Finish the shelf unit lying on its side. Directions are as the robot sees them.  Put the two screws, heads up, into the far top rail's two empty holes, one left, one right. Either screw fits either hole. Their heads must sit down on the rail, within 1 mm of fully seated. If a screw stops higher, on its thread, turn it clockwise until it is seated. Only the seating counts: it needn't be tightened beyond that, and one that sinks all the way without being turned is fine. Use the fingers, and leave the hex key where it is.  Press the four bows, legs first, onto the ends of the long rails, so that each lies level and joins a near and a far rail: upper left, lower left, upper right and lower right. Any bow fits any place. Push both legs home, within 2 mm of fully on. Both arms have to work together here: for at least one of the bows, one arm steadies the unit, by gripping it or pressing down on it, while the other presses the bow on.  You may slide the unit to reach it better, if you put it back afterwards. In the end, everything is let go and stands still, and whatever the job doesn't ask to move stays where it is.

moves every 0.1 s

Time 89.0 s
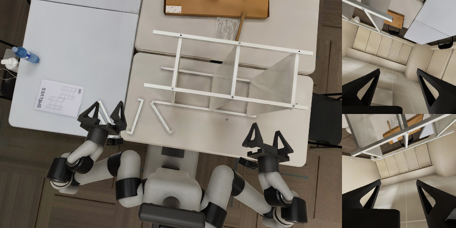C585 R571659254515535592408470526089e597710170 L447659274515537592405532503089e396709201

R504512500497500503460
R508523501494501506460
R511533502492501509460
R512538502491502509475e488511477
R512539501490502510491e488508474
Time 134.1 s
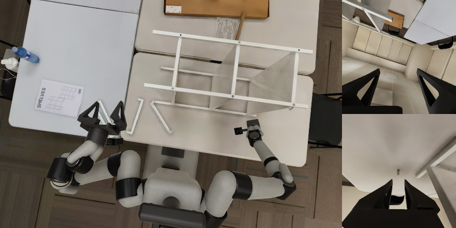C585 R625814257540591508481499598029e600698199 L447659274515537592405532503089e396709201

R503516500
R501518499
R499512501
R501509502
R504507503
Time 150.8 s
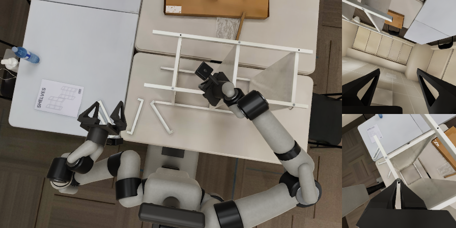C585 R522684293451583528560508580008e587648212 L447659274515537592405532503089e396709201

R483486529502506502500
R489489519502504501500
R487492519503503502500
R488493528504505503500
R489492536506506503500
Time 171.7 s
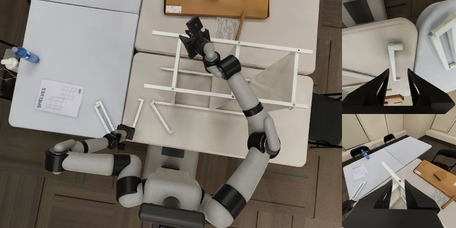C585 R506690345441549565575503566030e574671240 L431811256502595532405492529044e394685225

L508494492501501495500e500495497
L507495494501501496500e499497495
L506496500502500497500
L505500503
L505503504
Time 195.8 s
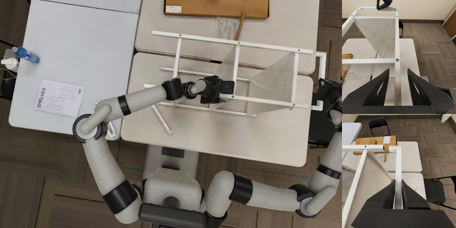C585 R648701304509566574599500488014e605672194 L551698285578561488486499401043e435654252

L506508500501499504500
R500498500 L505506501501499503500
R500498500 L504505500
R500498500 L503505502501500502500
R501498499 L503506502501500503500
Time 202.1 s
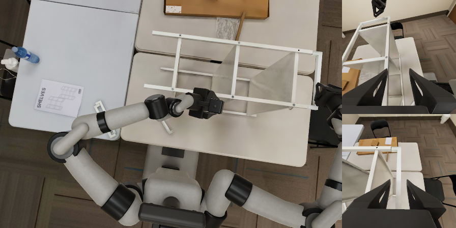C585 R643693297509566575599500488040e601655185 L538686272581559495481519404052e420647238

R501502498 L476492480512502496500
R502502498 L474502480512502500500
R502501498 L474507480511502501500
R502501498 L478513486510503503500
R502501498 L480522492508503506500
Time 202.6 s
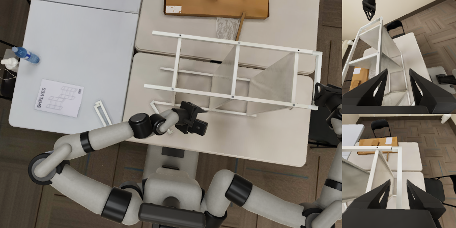C585 R642693297509566575599501488040e601655185 L527690263579561502475535410052e410646224

R502501498 L482527492506503508500e496496483
R502501498 L484529493505504508500e500495488
R502501498 L487528497506505509500
R502501499 L489528499505504508500
L493517500503502505500
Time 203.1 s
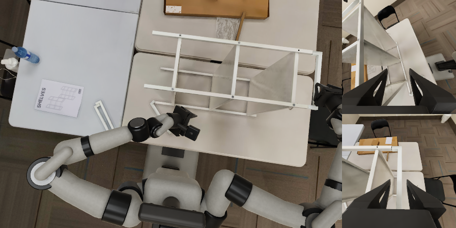C585 R642693297508566575599501488040e601655185 L519706260570571502465536414052e409646221

L494520499502503506500
L493527501503504508500e508496506
L490536500502504510500e510497509
L495517502503503506500
L498514503503504505500
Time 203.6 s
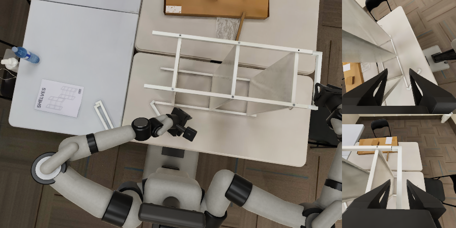C585 R642693297508566575599501488040e601655185 L515719260561580500456534417052e412646224

L493527503503504508500
L491535502503504510500
L495521500501502506500e510497509
L496520503502503506500e511497510
L494525506504504507500
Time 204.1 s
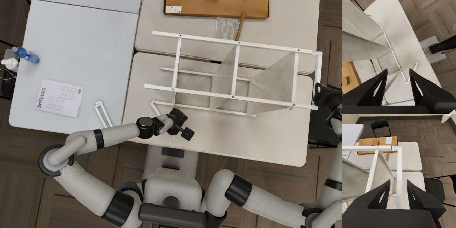C585 R642694297508566575599501488040e601655185 L511732261549587500447529420052e416647229

L494532504504505509500
L496522501501502506500
L497521503502502505500
L494527505503503507500
L490536505503504510500
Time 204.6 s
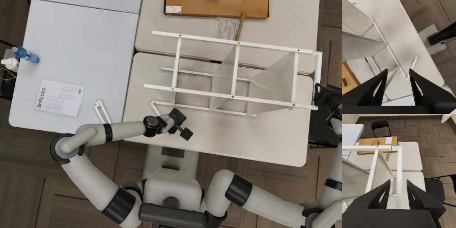C585 R642694297508566575599501488040e601655185 L508745262539592500440526424052e420649236

L496522502502503506500
L497520503503503505500
L494528505504503507500
L491536504504504510500
L497521502502503506500
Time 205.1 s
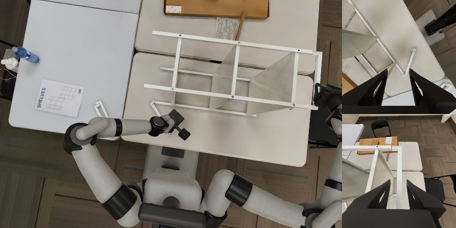C585 R642694297508566575599501488040e601655185 L503761262524597502432518429052e427655244

L498519503503503505500
L493528505504504507500
L491536504504504509500e514523518
L496521500502503505500e507517511
L496521500503503505500
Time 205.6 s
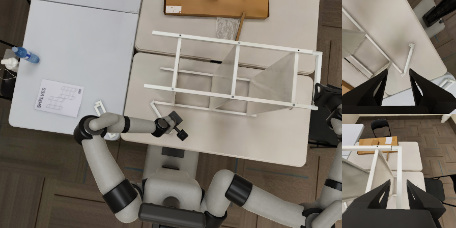C585 R642694297508566575599501488040e601655185 L499773263513599506427514433052e432662251

L492527504505504508500
L491535503505504510500
L497521500502503505500
L498519502504503504500e507519507
L492526505506504507500e509525508
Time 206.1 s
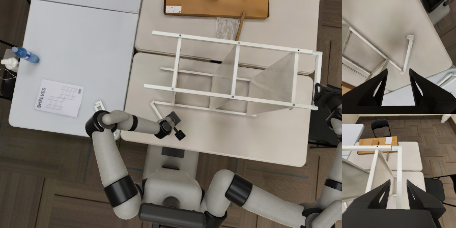C585 R642694297508566575599501488040e601655185 L494786266501599514422510439052e439670255

L489536500505504509500
L495523496502503506500
L498520500504503505500
L493524504507503507500
L492527502506503507500
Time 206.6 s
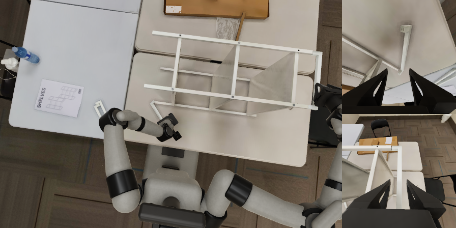C585 R642694297508566575599501488040e601655185 L488800266488597522418503443052e445681258

L495522496503503505500e504526501
L499515502504503503500e500522500
L497514501504501503500
L495512502504500503500
L498509500502501503500
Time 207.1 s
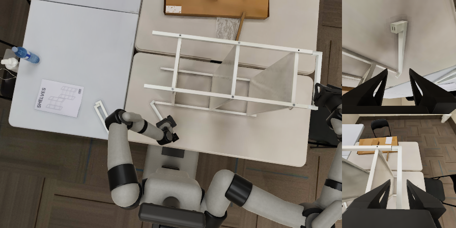C585 R642694297508566575599501488040e601655185 L485807265482594528416500446052e447691258

L501506500
L501505503e496509498
L501505504e493510498
L498507503
L498506505
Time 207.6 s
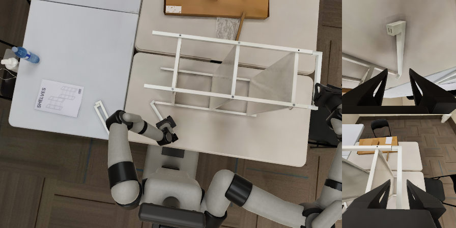C585 R642694297508566575599501488040e601655185 L484811266481594529415499447052e446694258

L500504504
L502502502
L503500502e496504499
L503500502e496503499
hold
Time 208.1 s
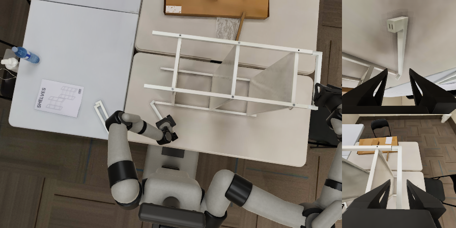C585 R642694297508566575599501488040e601655185 L484811267481594530415500447052e446696257

hold
hold
hold
L500513502
L498526504
L497529505
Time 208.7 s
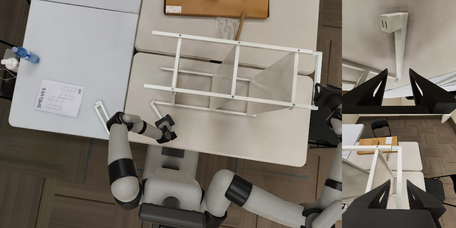C585 R642694297508566575599501488040e601655185 L481818268479594529416498446052e445700256

L501525503e496522493
L504517505e495517494
L498513503
L494509501
L498505502
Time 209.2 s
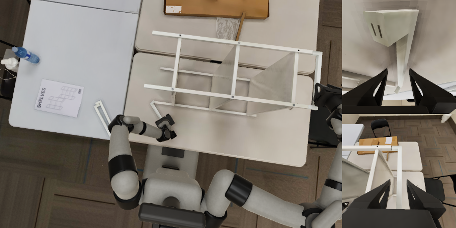C585 R642694297508566575599501488040e601655185 L482825269481594529416499446052e445707254

L501501501500501499492
L501498501500500499492
L501496502500500499489
L501496502500500499494e493500498
L502496501500500500491e493501498
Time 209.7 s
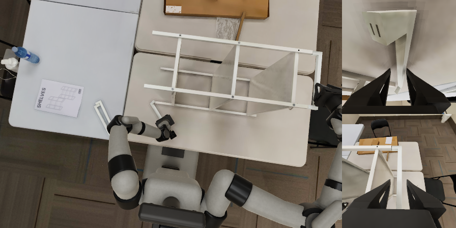C585 R642694297508566575599501488040e601655185 L482824270482594529415500447036e443707254

L500496502500500500494
L500497498500500500492
L500497500500500500495
L500498501501500500504
L498500500501500500506
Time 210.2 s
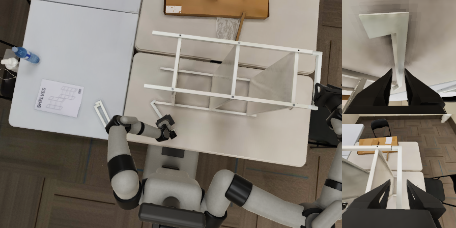C585 R642694297508566575599501488040e601655185 L482824269482594528415500447030e442707254

L498503499
L497505500
L494505497e492506496
L492503497e490505495
L486501493
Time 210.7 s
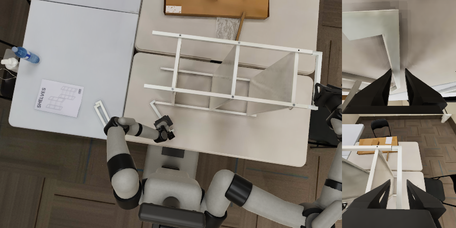C585 R642694297508566575599501488040e601655185 L479825268482594528415499447031e440708253

L488500492
L492499496
L491499497
L493499497
L492499497
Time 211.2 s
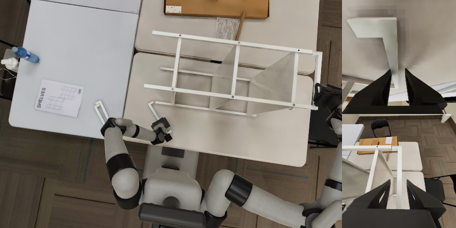C585 R642694297508566575599501488040e601655185 L476825265482594527415499447031e437708252

L495499499e491502496
L497499500e491502496
L495500498
L499498500
L504497503
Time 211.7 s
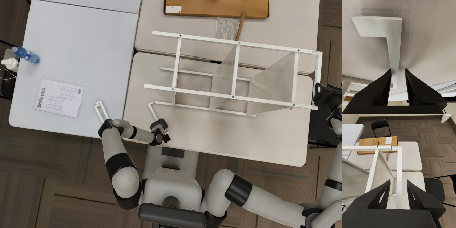C585 R642694297508566575599501488040e601655185 L473826264482594528415499447031e434708250

L506496504
L505497504
L505498502
L504498502
L504498502
L504498502
L504498502
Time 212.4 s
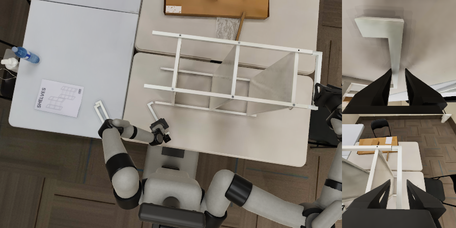C585 R642694297508566575599501488040e601655185 L474825263481594527415499447031e434708250

L504498502
L503499502
L501499502
hold
hold
L500499504501501500500
